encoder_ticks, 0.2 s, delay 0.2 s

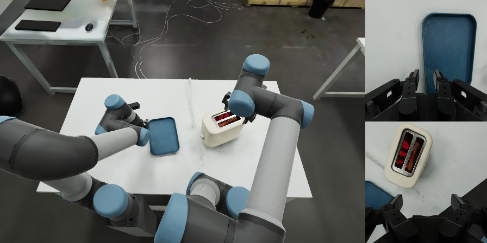R joints -204 -117 115 -89 -89 18, 330 -246 351, 2 0 -100, -67 -75 -1, 85. L joints -198 -89 140 -149 -105 -27, 390 195 101, 5 -29 -96, 12 -95 29, 27. Camera -160 -27 1065, 54 1 -84, 2 -100 0
-275,715,3355,1041,1031,2252,85,-209,1030,3639,356,855,1745,27

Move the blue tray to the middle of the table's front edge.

-275,715,3355,1041,1031,2252,85,-206,1072,3653,294,843,1704,27
